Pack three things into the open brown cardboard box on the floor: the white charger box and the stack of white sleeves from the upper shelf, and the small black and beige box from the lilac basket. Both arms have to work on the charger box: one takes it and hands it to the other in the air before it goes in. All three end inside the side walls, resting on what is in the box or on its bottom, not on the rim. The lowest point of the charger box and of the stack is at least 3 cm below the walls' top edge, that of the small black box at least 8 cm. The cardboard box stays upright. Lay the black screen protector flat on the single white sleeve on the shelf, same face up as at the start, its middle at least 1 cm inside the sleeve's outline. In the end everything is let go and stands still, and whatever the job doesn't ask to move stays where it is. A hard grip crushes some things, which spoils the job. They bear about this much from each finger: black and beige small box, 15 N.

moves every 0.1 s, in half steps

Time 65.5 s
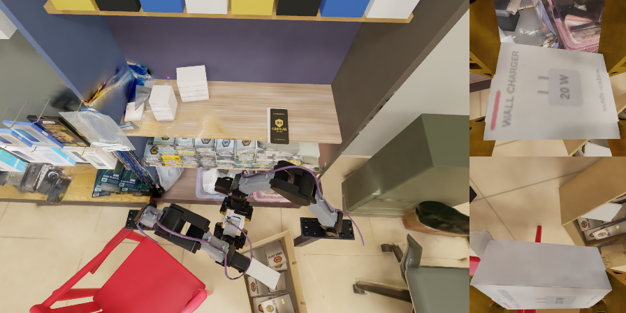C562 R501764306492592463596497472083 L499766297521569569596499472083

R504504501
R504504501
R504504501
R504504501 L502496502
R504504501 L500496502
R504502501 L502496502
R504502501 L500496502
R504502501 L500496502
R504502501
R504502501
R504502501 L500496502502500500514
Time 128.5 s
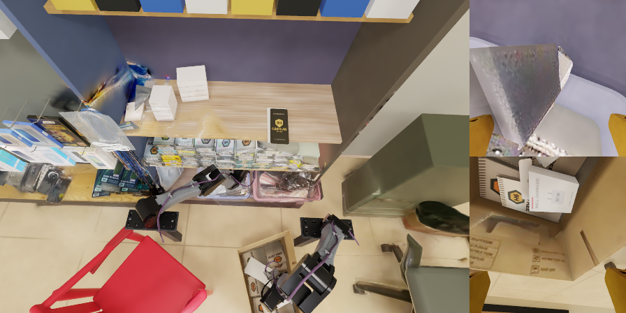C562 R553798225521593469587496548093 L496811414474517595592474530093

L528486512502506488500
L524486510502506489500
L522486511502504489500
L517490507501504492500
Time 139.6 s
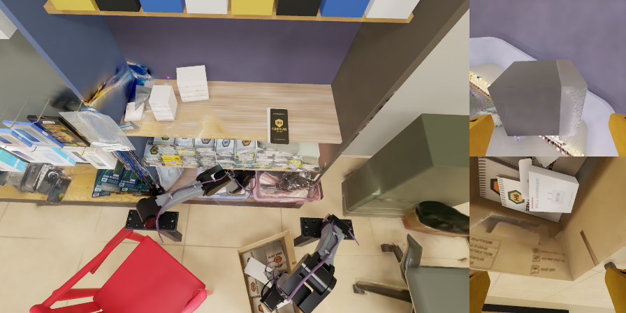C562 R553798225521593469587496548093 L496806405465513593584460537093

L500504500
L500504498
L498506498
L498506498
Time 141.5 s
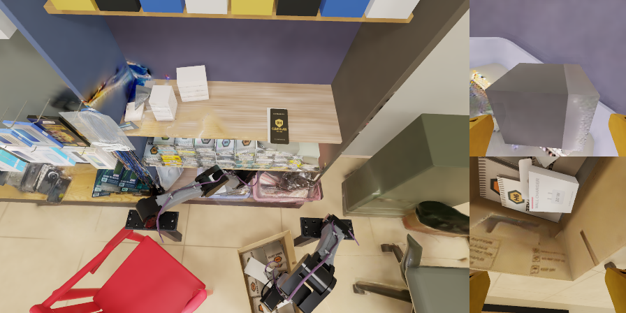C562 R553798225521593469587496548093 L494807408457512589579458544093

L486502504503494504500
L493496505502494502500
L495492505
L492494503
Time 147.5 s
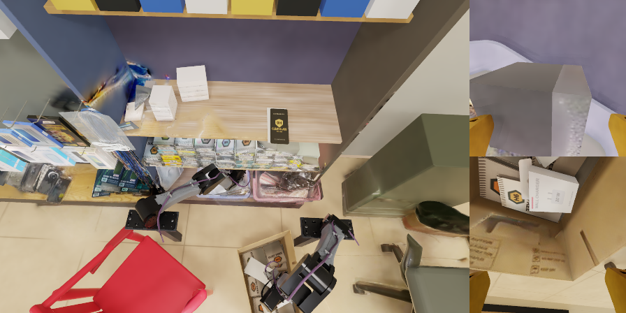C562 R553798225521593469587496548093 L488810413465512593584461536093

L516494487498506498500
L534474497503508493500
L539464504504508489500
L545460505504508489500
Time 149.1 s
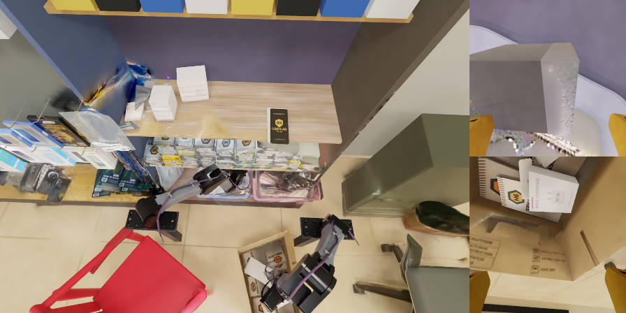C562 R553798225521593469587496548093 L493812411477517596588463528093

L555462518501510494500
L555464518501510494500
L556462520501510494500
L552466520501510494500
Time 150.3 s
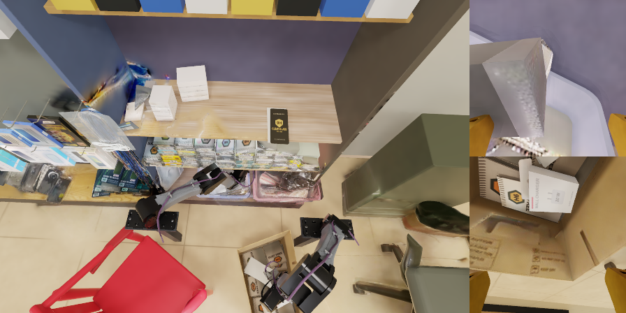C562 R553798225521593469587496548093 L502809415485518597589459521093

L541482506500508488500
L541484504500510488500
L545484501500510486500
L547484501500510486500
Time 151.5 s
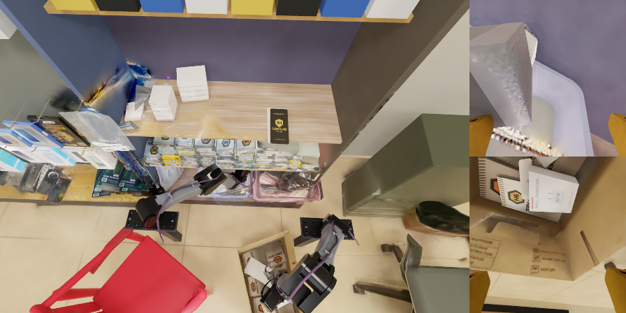C562 R553798225521593469587496548093 L507809415494521598587453516093

L531476501501502492500
L531476501501502492500
L529474502503502493500
L525472504503502493500
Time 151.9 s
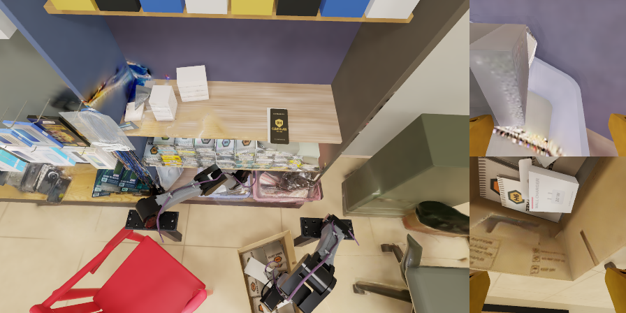C562 R553798225521593469587496548093 L509809414495521598587452515093

L517474507503500493500
L509480509
L503488508
L498496502
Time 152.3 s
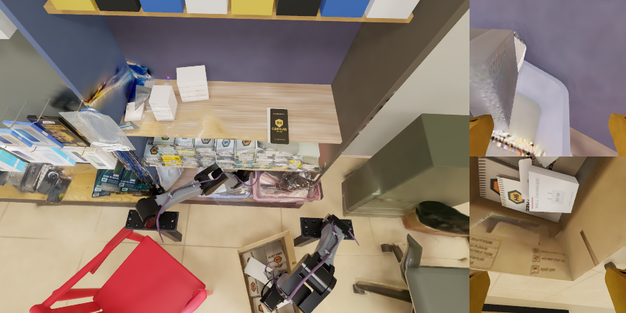C562 R553798225521593469587496548093 L512806415496520598585449514093

L496502501
L496502501
L496502501
L496502501
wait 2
L500500502
L503500504502502498500
L507498503501502496500
L508500501501504494500
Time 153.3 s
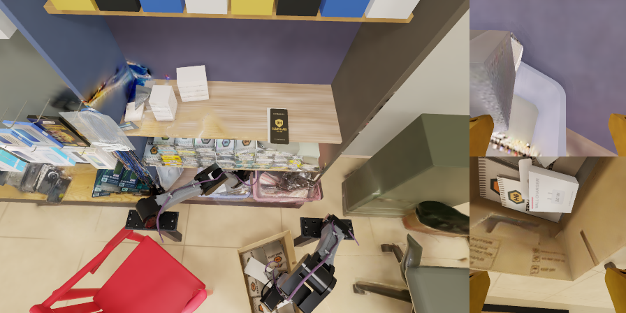C562 R553798225521593469587496548093 L512805415496520598585449514093

L512502498501506492500
L512504498500506490500
L514502498500506490500
L514500498500506490500
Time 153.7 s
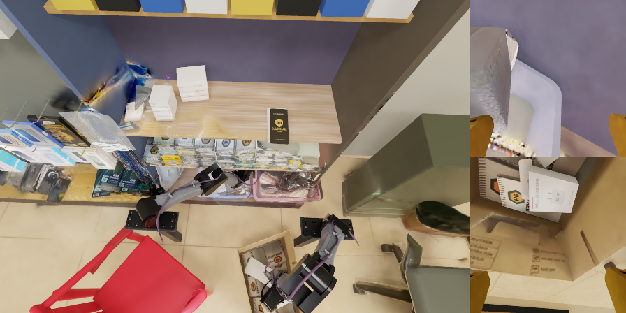C562 R553798225521593469587496548093 L514805416498520598583446512093

L514500498498506490500
L516500498498506490500
L515498494498504490500
L515496492499504492500
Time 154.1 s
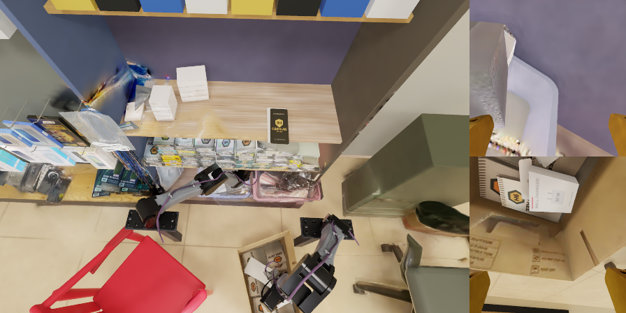C562 R553798225521593469587496548093 L515805416500520598581443512093

L514496488499502494500
L512496484
L507498479500500500500
L498502474498498502500
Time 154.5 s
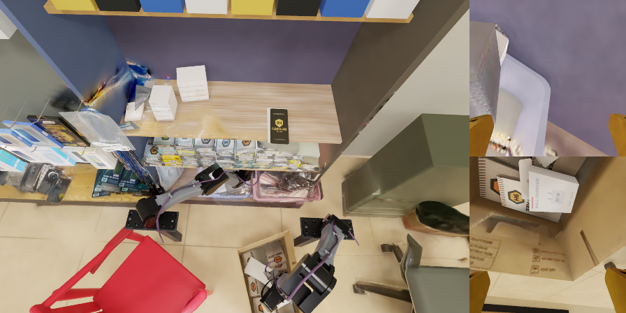C562 R553798225521593469587496548093 L517803414502520598580441511093

L494504477
L486504478503492504500
L483500480505490505500
L479500481505488505500
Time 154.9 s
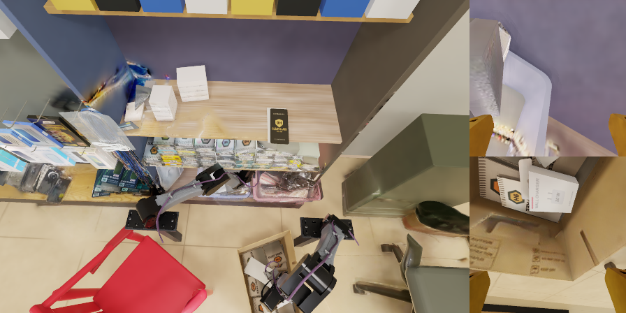C562 R553798225521593469587496548093 L517804412501521598581443512093

L475502482505488507500
L473500480505488507500
L475498484505488507500
L475498484506488509500
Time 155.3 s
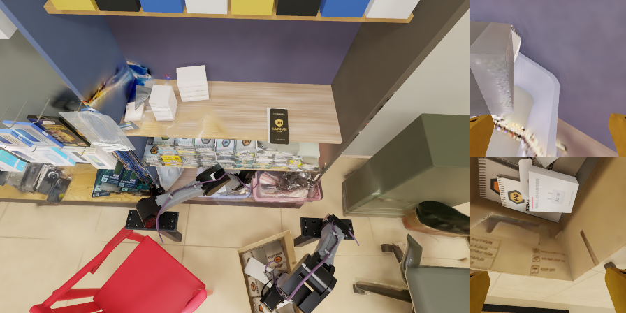C562 R553798225521593469587496548093 L514805411497521598582445514093

L475496484507488509500
L475498484506490509500
L471502484506490511500
L471504482504490512500
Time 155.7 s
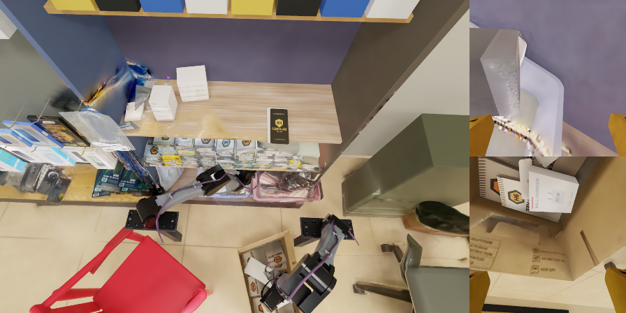C562 R553798225521593469587496548093 L513804410494519598583446516093

L473502484506490509500
L471506482504490512500
L471504482504490512500
L469508483504492512500
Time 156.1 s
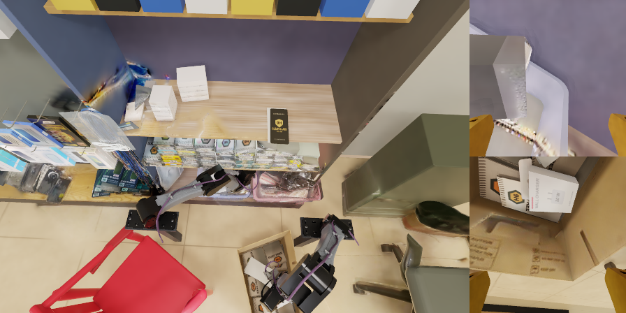C562 R553798225521593469587496548093 L510804409491518598584448517093

L469508483504492512500
L469506485504492512500
L469508485504490510500
L467510483504490512500
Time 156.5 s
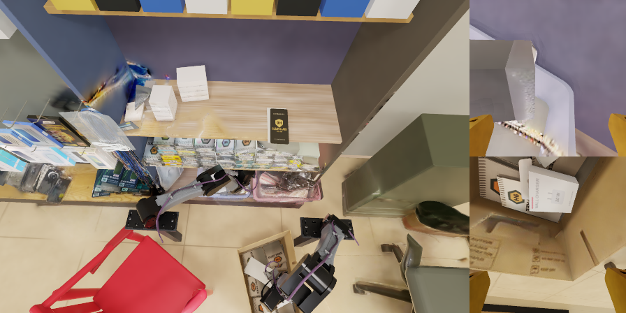C562 R553798225521593469587496548093 L509804408489516598585450518093

L465512483504490512500
L465514483502492512500
L460520480502492512500
L458522480500492512500
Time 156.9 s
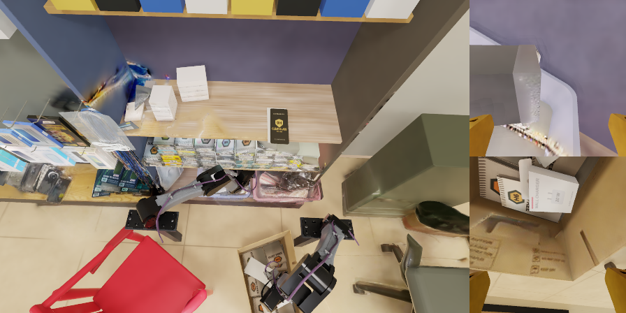C562 R553798225521593469587496548093 L507804408487515598585451519093

L461518482502492512500
L459520482502492512500
L459518484502492512500
L457522483500492510500
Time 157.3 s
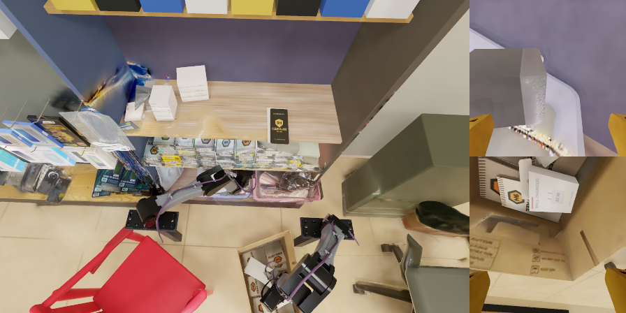C562 R553798225521593469587496548093 L505804407486514598586453519093

L454524481500492512500
L455524483500492512500
L459518486502492510500
L457520485500492510500
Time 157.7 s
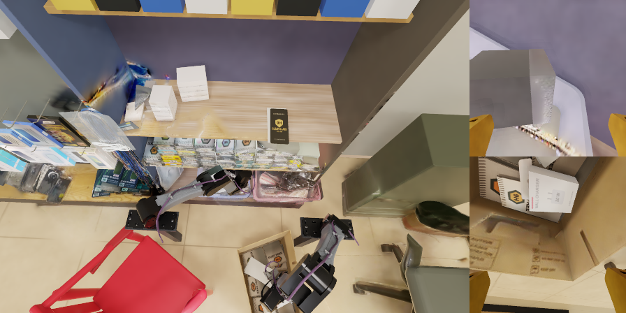C562 R553798225521593469587496548093 L504805406485514598587454520093

L452524481500492512500
L453524483500492512500
L460518488501492508500
L464518488499492508500
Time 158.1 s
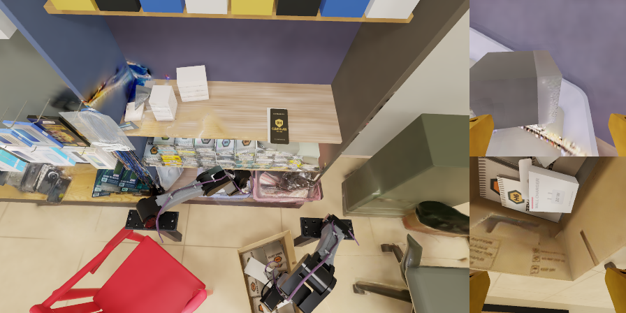C562 R553798225521593469587496548093 L502805405485513598587455520093

L462522488499492508500
L464522488499492508500
L466520489499494508500
L468520489497494509500
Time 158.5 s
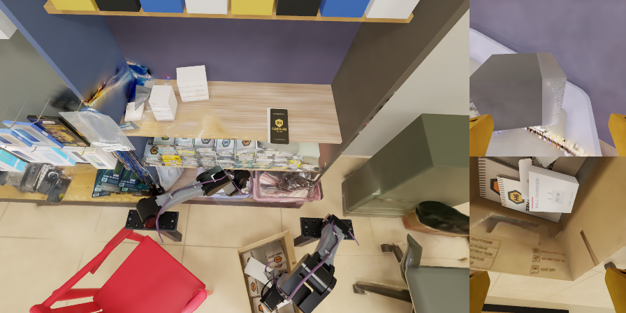C562 R553798225521593469587496548093 L501805405483512598587455521093

L472520490497496509500
L481516495499498506500
L491512497
L493512495
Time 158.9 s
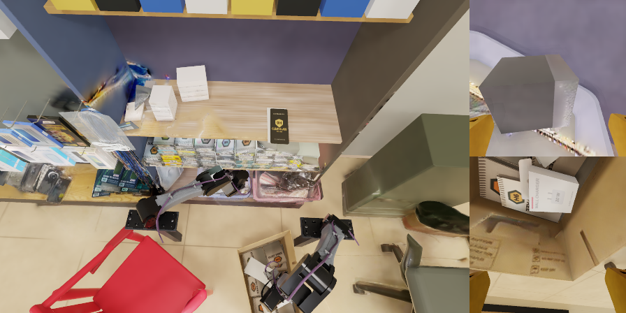C562 R553798225521593469587496548093 L498806404481512597588458522093

L495512495
L500506498
hold
L504500501
L504498501
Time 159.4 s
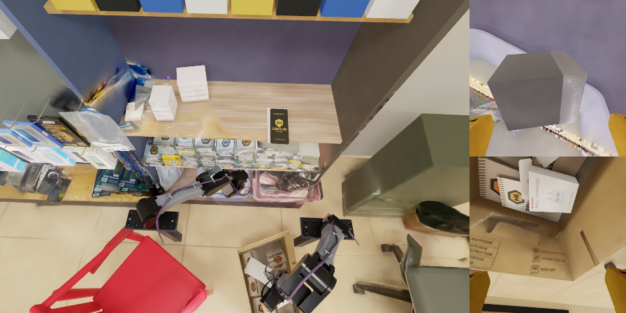C562 R553798225521593469587496548093 L497808404481512597588459523093

L504498501
L504498501
L504498501
hold
hold
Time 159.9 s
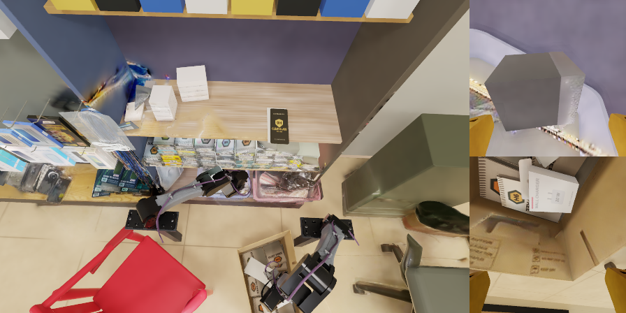C562 R553798225521593469587496548093 L497807404481512597588458522093

hold
L496502503500498498500
L490502504
L490502504
L485504506
L481504507499496496500
L483504505
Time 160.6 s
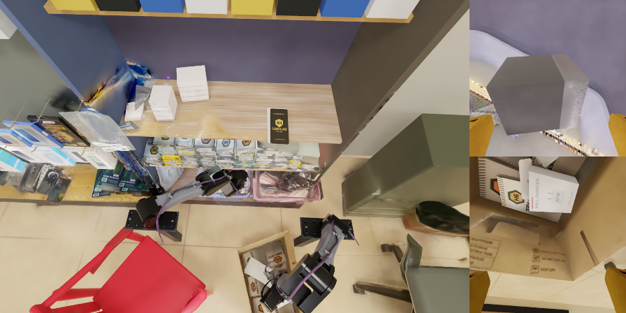C562 R553798225521593469587496548093 L496807405480512597588458523093

L481506505
L480506503
L482506501
L484506502
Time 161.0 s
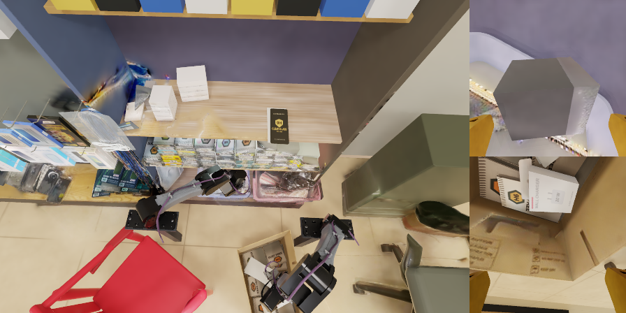C562 R553798225521593469587496548093 L494807406478512597587458525093

L489504506
L489504508
L489504510
L494506511
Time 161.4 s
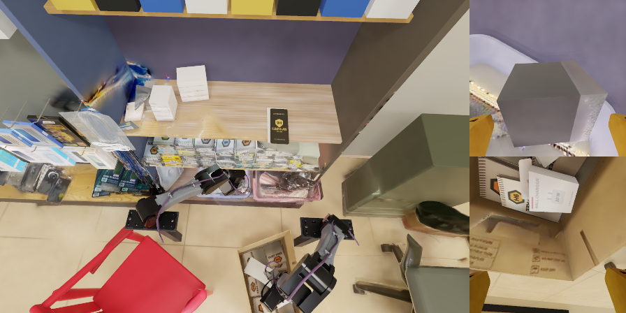C562 R553798225521593469587496548093 L492807407477512597587457526093

L496506511
L500506510
L504504510
L507502507500504498500
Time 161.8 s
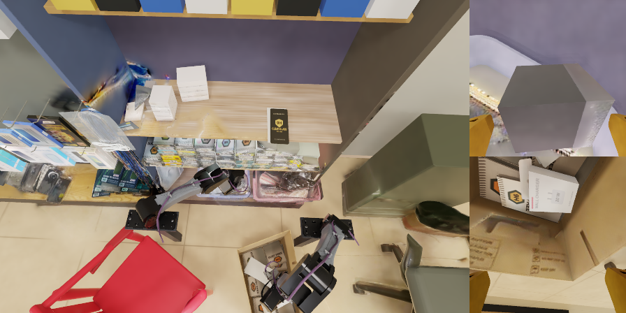C562 R553798225521593469587496548093 L491807408477512597586457526093

L511502506
L511500506
L511502506
L511502504
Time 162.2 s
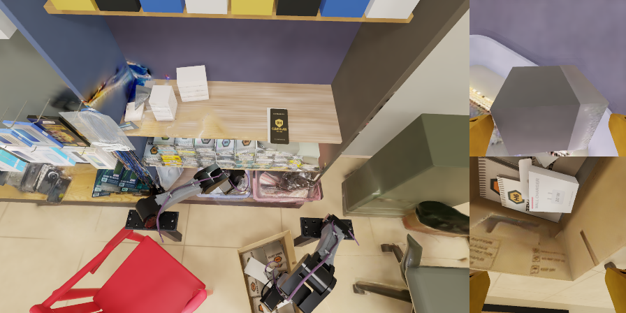C562 R553798225521593469587496548093 L492806409477511597586455526093

L513502504
L511506502497504505500
L509506503497504505500
L506508501495504505500
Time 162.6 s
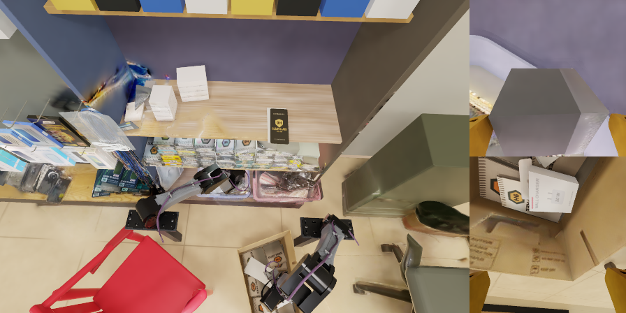C562 R553798225521593469587496548093 L493805410477510597585454525093

L506510499495504505500
L506510499495502505500
L506510499495504505500
L506508499497502505500
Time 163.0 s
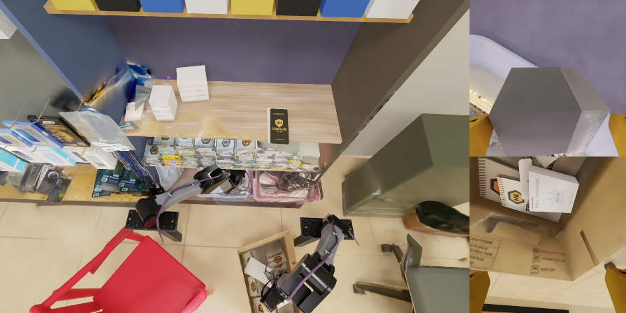C562 R553798225521593469587496548093 L493806410477511597586456526093

L504506499
L504504499
hold
hold
